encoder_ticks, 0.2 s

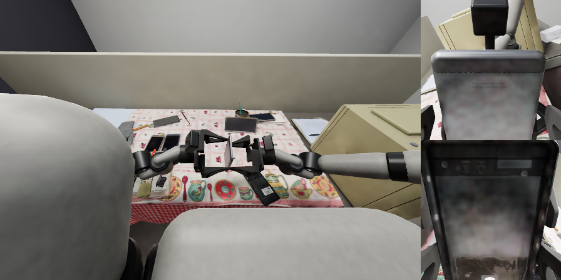R joints -50 65 -86 -110 26 -50 -23, 334 -5 168, 0 100 -1, 94 0 35, 75. L joints -50 71 -85 -117 27 -50 -24, 323 14 194, 1 -100 1, -94 -1 -35, 89. Torso joints 600. Base. Camera 63 61 508, 71 0 -70, 0 -100 0
1481,2785,1068,792,2347,1479,1791,75,1480,2857,1081,720,2360,1481,1772,89,600,0,0,2048

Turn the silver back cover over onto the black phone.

1481,2785,1068,792,2347,1479,1791,34,1480,2854,1081,718,2359,1484,1774,90,600,0,0,2048
